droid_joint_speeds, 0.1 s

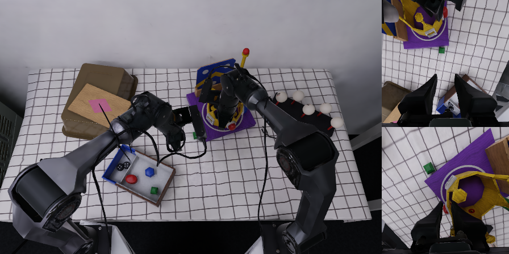R joints 26 116 -92 0 68 -48, 371 -121 100, 1 0 -100, 96 -29 1, 17. L joints -40 99 -80 -6 58 38, 294 28 160, 16 -22 -96, -96 -25 -10, 36. Camera 0 3 850, 41 -2 -91, -1 -100 1

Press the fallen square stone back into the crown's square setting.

[0.00, 0.09, 0.01, 0.00, -0.02, 0.00, 0.83, 0.00, 0.00, 0.00, 0.00, 0.00, 0.00, 0.64]
